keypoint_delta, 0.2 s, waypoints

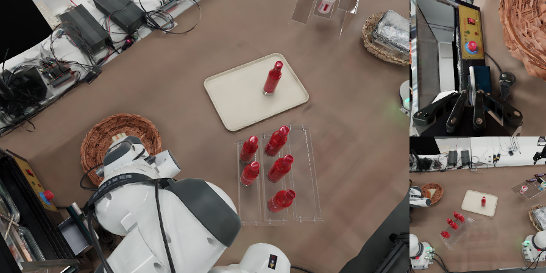R -371 915 105, -84 37 -41, 33 93 16, 13. Camera 1018, 0 92 38, 100 0 0

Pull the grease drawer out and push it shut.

R467500471504513503496490499
